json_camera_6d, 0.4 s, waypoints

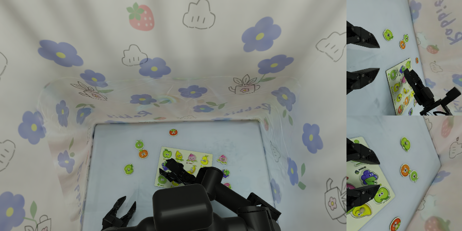R -42 266 1231, -55 -12 83, 63 -71 31, 51. L -212 417 1115, 39 -50 77, 90 39 -20, 51. Camera 1291, -2 -41 -91
{"right": {"position": [-0.042, 0.266, 1.231], "rotation": [-0.550, -0.696, -0.462, 0.633, -0.708, 0.314], "gripper": 0.051}, "left": {"position": [-0.212, 0.417, 1.115], "rotation": [0.201, -0.771, -0.604, 0.900, 0.389, -0.198], "gripper": 0.051}}

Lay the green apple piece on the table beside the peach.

{"right": {"position": [-0.207, 0.283, 1.231], "rotation": [-0.653, -0.422, -0.628, 0.187, -0.894, 0.406], "gripper": 0.052}, "left": {"position": [-0.212, 0.416, 1.115], "rotation": [0.201, -0.771, -0.604, 0.900, 0.389, -0.197], "gripper": 0.052}}
